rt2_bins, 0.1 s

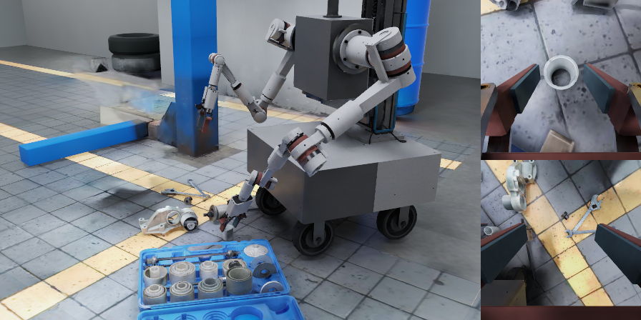R 396 -402 360, 28 1 -96, -1 -100 -1, 78. L 390 -46 55, 14 -49 -86, -96 -27 0, 54. Camera 935 1620 980, -32 -88 -34, -94 34 0

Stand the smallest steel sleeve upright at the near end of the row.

0 128 128 128 128 128 128 0 128 128 132 128 128 128 76
